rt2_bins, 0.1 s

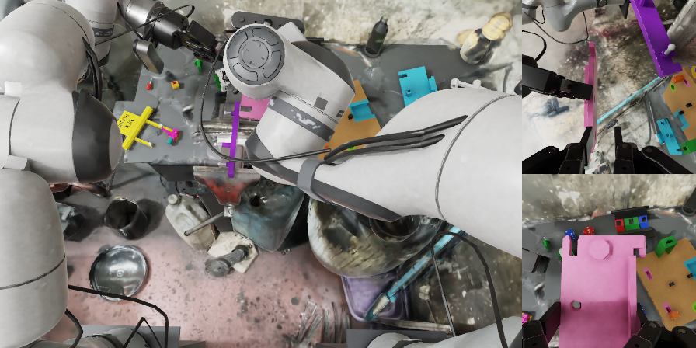R 550 -2 288, 53 -3 -85, -13 -99 -5, 77. L 618 73 287, -39 -91 -16, 30 4 -95, 27. Camera 72 -2 922, 39 0 -92, 2 -100 1

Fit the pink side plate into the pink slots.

0 128 128 128 128 128 128 150 128 128 128 128 128 128 180
